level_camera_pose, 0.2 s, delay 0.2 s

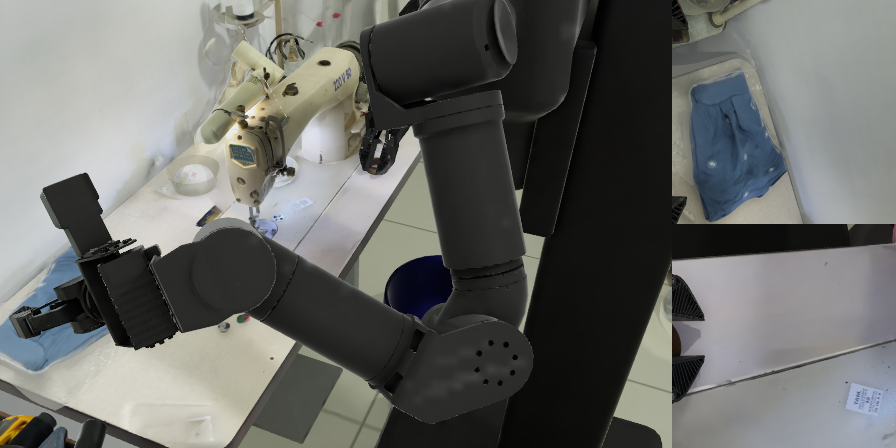R 74 775 1232, -26 88 -39, -83 0 56, 26. L -326 568 613, -58 55 60, 73 2 68, 108. Camera 794, 0 60 80, 100 0 0
R518694558474588461417500556026 L419642403442555560573502568108

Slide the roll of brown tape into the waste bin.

R527694567482589459409500541025
